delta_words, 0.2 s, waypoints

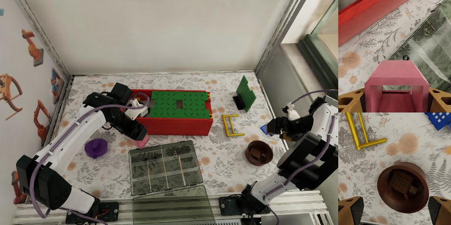R 451 731 370, -33 93 18, 92 36 -17, 66. L -121 696 353, 37 93 6, 79 -28 -55, 54. Camera 879, 1 84 54, 100 -1 0

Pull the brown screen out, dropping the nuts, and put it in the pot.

R right 15 up 23 away 26 tipaway 5 ccw 13 tipright 6 open 1 L up 2 near 3 cw 2 tipleft 2 close 41
